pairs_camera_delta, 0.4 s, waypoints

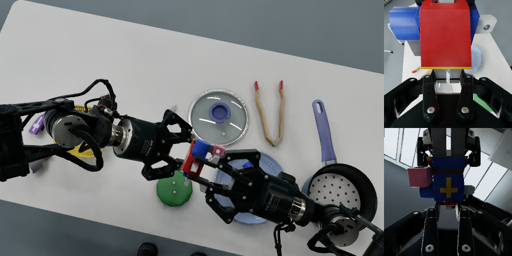R 10 69 620, -93 -37 -6, -38 92 12, 30. L 2 51 737, 77 22 60, -38 92 14, 43. Camera 992, 0 -28 -96

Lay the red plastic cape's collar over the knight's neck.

R: position x=+0 y=+0 z=-1 rotation rx=+0.1 ry=+0.1 rz=-0.1 grip=+11 | L: position x=+0 y=+0 z=+0 rotation rx=+0.0 ry=-0.1 rz=-0.1 grip=-43
